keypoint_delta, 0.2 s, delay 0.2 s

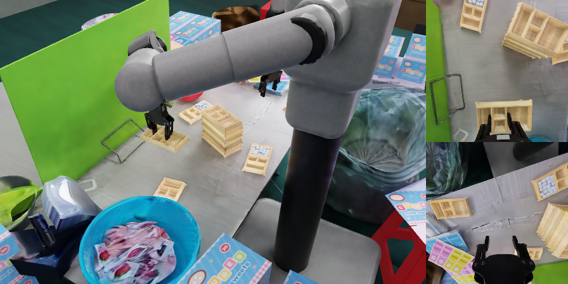R 190 710 1140, -6 100 6, -73 0 -68, 54. L -160 707 893, 0 100 0, 86 0 -51, 35. Camera 849, 0 64 77, 100 1 0

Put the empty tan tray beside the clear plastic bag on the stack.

R541513531507501500502501493 L544488532486499501511499497
